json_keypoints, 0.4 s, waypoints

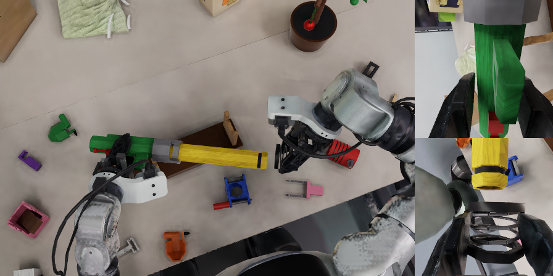R 209 -127 173, -21 58 -79, 77 -39 -50, 41. L 326 122 151, 75 -40 -52, -50 17 -85, 30. Camera 66 65 940, 28 -10 -96, -33 -94 0
{"right": {"points": [234.7, -196.3, 267.5, 185.5, -114.8, 188.3, 232.9, -138.8, 157.8]}, "left": {"points": [236.1, 170.6, 214.3, 313.6, 126.6, 130.1, 338.8, 118.3, 172.6]}}

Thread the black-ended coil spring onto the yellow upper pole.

{"right": {"points": [235.0, -196.6, 266.4, 201.3, -121.8, 178.3, 216.6, -129.6, 168.0]}, "left": {"points": [236.0, 170.6, 214.2, 321.2, 124.2, 142.7, 331.2, 120.9, 159.7]}}
